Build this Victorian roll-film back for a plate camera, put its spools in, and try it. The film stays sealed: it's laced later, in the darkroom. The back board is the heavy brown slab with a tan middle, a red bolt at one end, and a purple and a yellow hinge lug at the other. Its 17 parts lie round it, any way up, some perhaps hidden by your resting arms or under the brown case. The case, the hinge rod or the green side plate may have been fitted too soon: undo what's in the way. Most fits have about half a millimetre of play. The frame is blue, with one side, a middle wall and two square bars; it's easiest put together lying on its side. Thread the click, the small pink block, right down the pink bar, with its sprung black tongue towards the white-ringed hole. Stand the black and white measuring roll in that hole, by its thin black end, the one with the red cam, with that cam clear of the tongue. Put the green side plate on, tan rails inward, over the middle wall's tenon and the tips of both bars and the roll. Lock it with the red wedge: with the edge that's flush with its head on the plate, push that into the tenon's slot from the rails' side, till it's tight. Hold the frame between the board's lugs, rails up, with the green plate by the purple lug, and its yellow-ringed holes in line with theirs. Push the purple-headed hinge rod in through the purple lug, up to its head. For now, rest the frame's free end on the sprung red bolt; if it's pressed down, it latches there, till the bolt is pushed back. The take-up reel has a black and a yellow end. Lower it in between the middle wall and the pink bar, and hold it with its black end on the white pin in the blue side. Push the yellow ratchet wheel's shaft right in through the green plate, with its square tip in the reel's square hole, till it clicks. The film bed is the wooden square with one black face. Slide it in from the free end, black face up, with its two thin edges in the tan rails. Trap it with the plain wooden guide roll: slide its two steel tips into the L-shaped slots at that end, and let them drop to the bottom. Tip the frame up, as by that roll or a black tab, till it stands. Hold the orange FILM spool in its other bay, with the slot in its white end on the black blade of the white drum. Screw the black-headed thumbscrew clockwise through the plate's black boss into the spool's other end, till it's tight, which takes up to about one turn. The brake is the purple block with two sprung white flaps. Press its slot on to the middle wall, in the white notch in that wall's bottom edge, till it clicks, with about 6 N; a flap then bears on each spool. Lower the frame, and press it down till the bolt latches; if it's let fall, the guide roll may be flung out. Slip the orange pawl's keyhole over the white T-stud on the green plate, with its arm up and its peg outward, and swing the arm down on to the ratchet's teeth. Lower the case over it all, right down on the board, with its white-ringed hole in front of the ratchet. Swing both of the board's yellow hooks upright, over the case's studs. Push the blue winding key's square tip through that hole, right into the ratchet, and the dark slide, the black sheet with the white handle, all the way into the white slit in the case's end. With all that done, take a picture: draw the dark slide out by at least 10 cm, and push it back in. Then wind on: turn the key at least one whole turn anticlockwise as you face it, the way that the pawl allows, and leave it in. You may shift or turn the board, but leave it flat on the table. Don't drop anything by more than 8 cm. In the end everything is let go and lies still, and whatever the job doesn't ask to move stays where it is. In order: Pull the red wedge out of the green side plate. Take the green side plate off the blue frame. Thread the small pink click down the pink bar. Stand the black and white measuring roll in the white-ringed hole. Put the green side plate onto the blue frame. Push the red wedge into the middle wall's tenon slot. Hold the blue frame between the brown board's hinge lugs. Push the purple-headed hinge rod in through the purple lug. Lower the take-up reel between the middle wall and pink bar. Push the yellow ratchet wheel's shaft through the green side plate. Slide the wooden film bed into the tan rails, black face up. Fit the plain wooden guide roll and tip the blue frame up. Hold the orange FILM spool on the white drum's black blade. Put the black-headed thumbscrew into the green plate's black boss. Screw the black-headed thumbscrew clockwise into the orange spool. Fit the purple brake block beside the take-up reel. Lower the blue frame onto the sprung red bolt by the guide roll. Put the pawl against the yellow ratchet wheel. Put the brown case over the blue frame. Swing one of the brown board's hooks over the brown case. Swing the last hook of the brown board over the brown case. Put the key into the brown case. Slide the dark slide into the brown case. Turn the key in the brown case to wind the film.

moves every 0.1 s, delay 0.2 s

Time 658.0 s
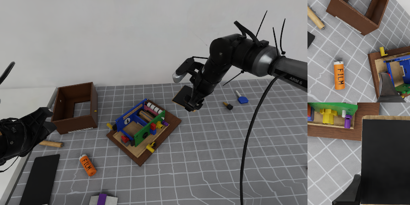C549 R530606349485597520559492580084 L432584305502577564573456551023

R469499496
R469498496
R466498495503501502490
R461497492503501502490
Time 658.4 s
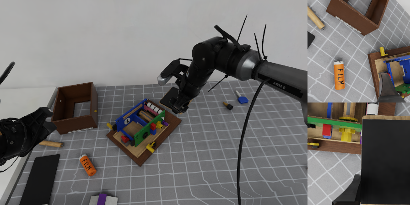C549 R519606347484596522558492581084 L432584305502577564573456551023

R471498493
R470498493502500502490
R468498491502500503490
R462498488503500503490
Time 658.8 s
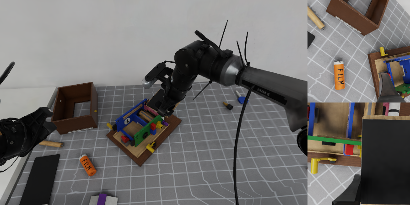C549 R508606343482596524558491581084 L432584305502577564573456551023

R471498490502500502490
R471498489502500503490
R468497487502500503490
R463497484503500503490
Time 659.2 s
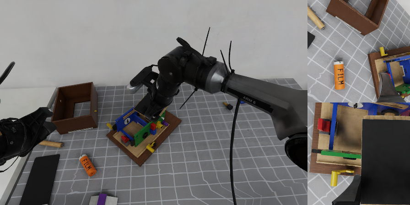C549 R498606339480595525558491581084 L432584305502577564573456551023

R472497488502500503490
R473498486502500503490
R471498484502500503490
R465497481502501504490
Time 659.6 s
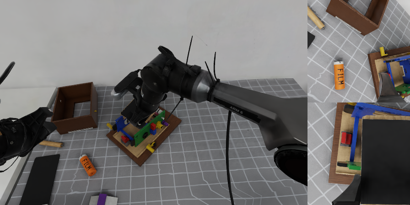C549 R488605334478594526557491582084 L432584305502577564573456551023

R473497485502500503490
R474502484499501503490
R472506482498502503490
R468509479497502504490
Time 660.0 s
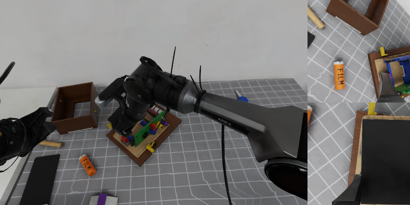C549 R479605327475593527557491582084 L432584305502577564573456551023

R469519478493503503490
R473524481491504503490
R478526485489505502490
R482523487490505502490
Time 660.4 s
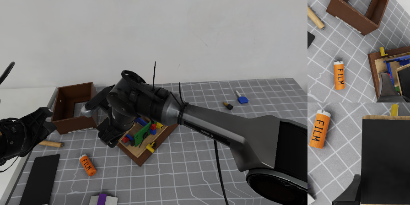C549 R470610321474594524559496581084 L432584305502577564573456551023

R487519491491504502490
R491515495492504502490
R493512497493503502490
R494509498495503502490
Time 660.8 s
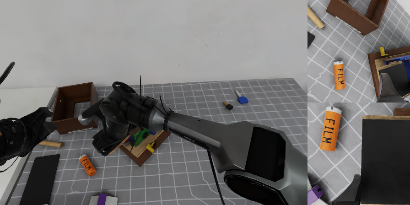C549 R466618318475596516563504578084 L432584305502577564573456551023

R498505502497502502490
R501502506498502502490
R503500508499502502490
R504501509
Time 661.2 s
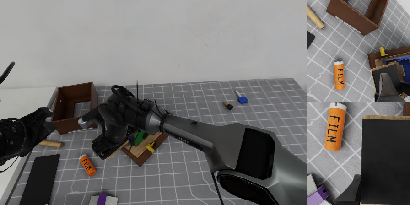C549 R465622316476596511564507576084 L432584305502577564573456551023

R503501507
R500498505
R497496504500500503490
R496495503500499504490
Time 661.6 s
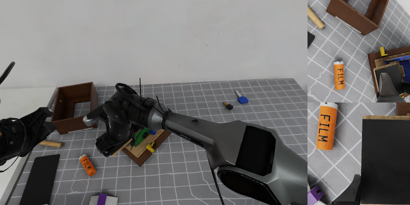C549 R468623318477597511566507575084 L432584305502577564573456551023

R496495502500499504490
R496495503501500504490
R496496502
R498497501
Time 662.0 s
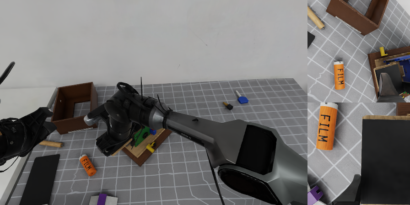C549 R468623318476596510565509575084 L432584305502577564573456551023

hold
hold
hold
hold
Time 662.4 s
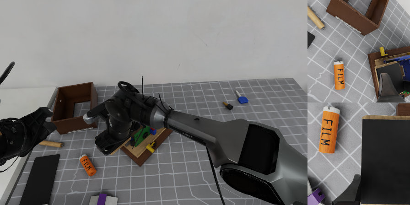C549 R467622319474596511565509575084 L432584305502577564573456551023

R501501501499500499490
R503503501498499499490
R503502501
R503503500
R502503499
R502503498
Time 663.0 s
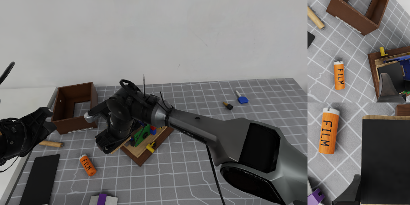C549 R467622319473596510565510575084 L432584305502577564573456551023

R501503498
R501503498
R501503498
R501503499
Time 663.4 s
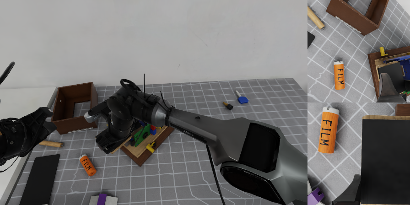C549 R467622319473596510565510575084 L432584305502577564573456551023

R500502499
hold
hold
hold
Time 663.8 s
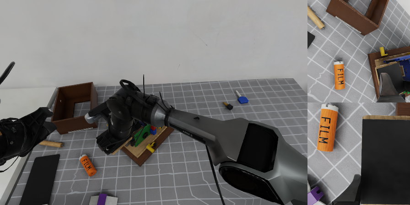C549 R468623319474596509565510576084 L432584305502577564573456551023

hold
R500500500
R501501501
R502501502
R503501503
R504501504
R504502505
R504501505
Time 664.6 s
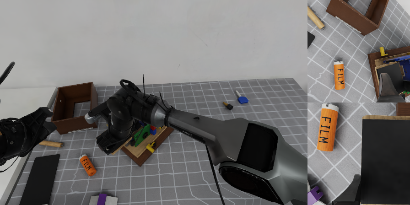C549 R468623319474596509564510576084 L432584305502577564573456551023

R504501505
R505501506
R507502507
R507501508
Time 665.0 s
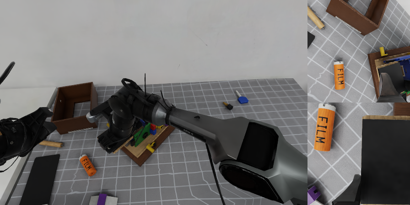C549 R469623320474596509564510576084 L432584305502577564573456551023

R507500509
R507499509
R506499508
R505498507
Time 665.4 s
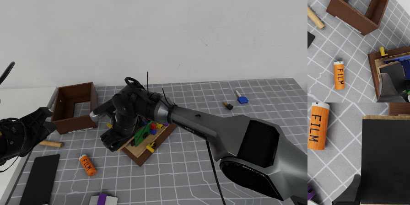C549 R470624322475596508564510576084 L432584305502577564573456551023

R504498506
R504498505
R503498505
R503498504
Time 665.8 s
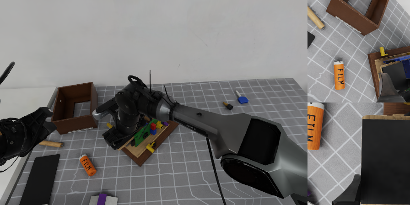C549 R472624323475597508564510576084 L432584305502577564573456551023

R502497503
R502497503
R502497503
R502497503
R501498502
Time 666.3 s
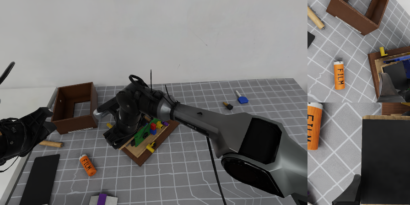C549 R472624324475596508564510576084 L432584305502577564573456551023

hold
hold
hold
hold
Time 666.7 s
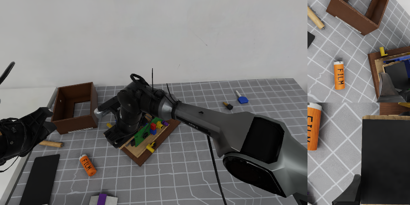C549 R472624324474596509564510576084 L432584305502577564573456551023

R499499500
R501499502
R503500504
R503500504
R501500503
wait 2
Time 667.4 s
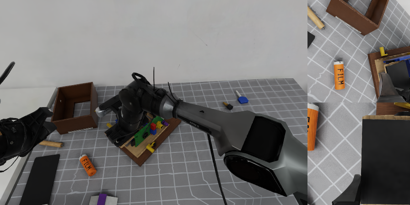C549 R473624325475596509565510575084 L432584305502577564573456551023

hold
R499500500501500501490
R500500501
R501500502
R502500502
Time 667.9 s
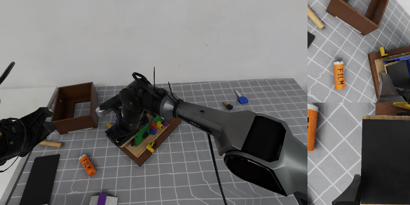C549 R473624326474596509565510575084 L432584305502577564573456551023

R502500503
R502500503
R502500503
R503500504
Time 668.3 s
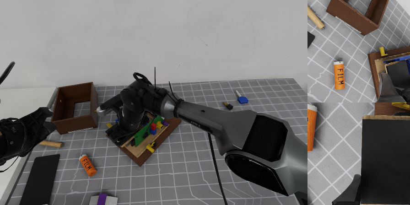C549 R474624326474596509565510576084 L432584305502577564573456551023

R504500505
R504500505
R504500505
R505501506
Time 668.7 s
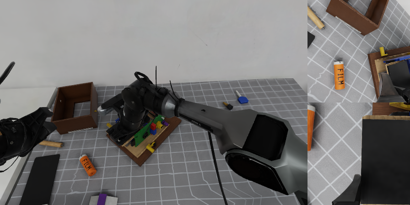C549 R474624327474596509565510576084 L432584305502577564573456551023

R504500505
R505500506
R505501507
R505501506
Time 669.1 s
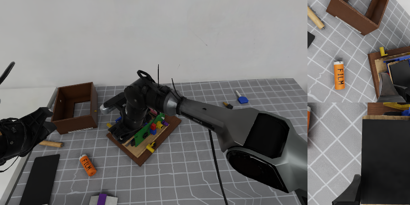C549 R476624328474596509565510576084 L432584305502577564573456551023

R505500506
R506501507
R506501507
R506501507
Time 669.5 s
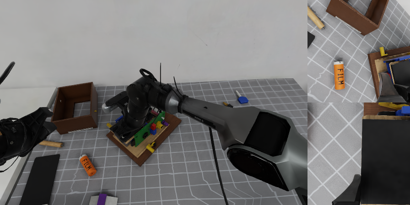C549 R477624329474596509564511576084 L432584305502577564573456551023

R506501508
R506501508
R507501508
R507501508
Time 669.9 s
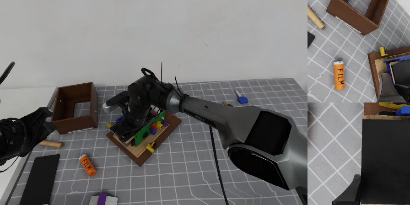C549 R477624329473596508564512576084 L432584305502577564573456551023

R507501508
R506501508
R507501508
R506501508
R506501508
R500500500500500500490
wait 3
R500500500500500500514
R500500500500500500507
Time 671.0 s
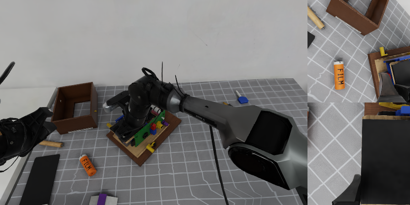C549 R477624329472596508564512576084 L432584305502577564573456551023

R500500500500500500505
R497501495
R497502494
R497502494
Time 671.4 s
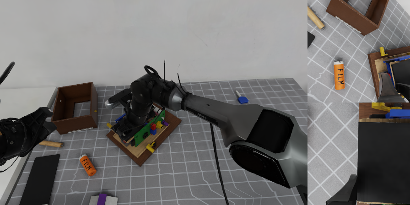C549 R478624331472596509565512575091 L432584305502577564573456551023

R497502494
R497502495
R498502496
R499501497
R499501497
R499502497
R499501498
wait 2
R499501499
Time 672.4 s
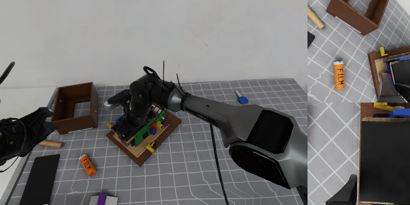C549 R477624331472596509564512576091 L432584305502577564573456551023

R498502498500500499500
R498502497
R498502497500501499500
R500500501
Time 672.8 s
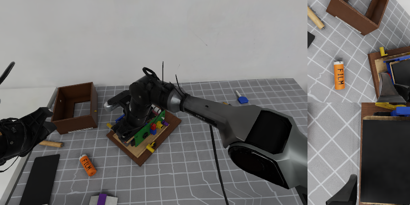C549 R477625330473596508564512576091 L432584305502577564573456551023

R503500505
R505500507
R506499508
R507499509
